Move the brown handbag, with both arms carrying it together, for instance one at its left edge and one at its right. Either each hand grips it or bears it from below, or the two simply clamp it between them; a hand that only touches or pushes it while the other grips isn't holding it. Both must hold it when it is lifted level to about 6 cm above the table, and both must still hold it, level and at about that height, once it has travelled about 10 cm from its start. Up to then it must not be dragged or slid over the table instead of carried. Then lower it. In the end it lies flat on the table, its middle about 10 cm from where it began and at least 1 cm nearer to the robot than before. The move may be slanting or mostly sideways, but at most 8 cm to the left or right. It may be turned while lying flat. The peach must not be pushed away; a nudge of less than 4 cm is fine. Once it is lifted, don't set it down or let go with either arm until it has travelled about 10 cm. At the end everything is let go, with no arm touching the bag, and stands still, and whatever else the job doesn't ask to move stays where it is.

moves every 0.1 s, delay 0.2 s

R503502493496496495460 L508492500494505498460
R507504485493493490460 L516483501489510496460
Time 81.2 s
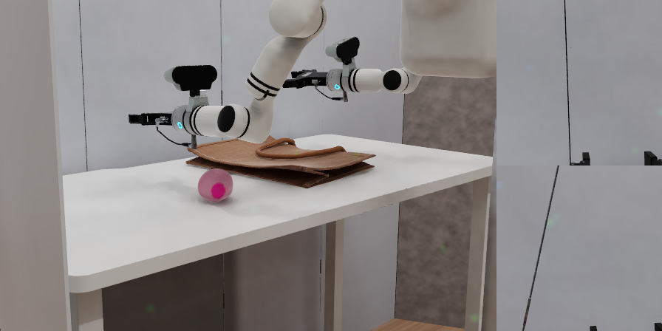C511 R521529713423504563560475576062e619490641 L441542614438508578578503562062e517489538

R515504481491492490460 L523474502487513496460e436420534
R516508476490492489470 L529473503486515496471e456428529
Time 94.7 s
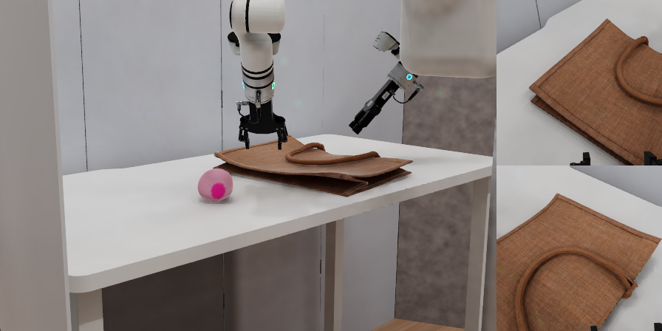C511 R559555657436577501502500600061e661486636 L505555599506577564599500490061e504444569

done
